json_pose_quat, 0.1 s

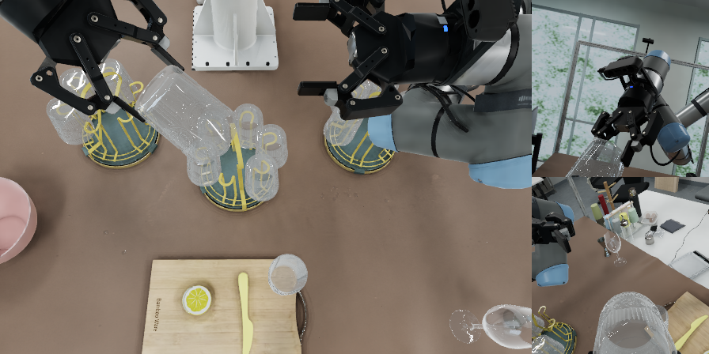R 585 -99 498, 30 66 -69, 75 -61 -26, 67. L 565 52 542, -1 -100 0, -98 1 20, 88. Camera 834 -16 815, -40 9 -91, 7 100 7
{"right": {"position": [0.585, -0.099, 0.498], "rotation": [0.269, -0.849, -0.353, -0.287], "gripper": 0.067}, "left": {"position": [0.565, 0.052, 0.542], "rotation": [0.552, 0.545, -0.450, 0.444], "gripper": 0.088}}

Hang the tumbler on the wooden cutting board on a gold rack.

{"right": {"position": [0.545, -0.158, 0.420], "rotation": [0.201, -0.932, -0.229, -0.198], "gripper": 0.026}, "left": {"rotation": [0.552, 0.545, -0.449, 0.443]}}
